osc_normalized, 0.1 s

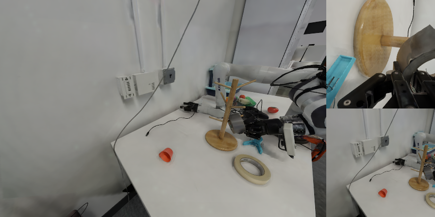R 624 -165 77, 84 38 -40, 35 18 92, 17. Camera 519 411 454, 71 -54 -45, -63 -77 -6

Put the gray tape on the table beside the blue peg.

[-0.009, -0.010, 0.028, 0.000, 0.000, 0.000, 1.00]
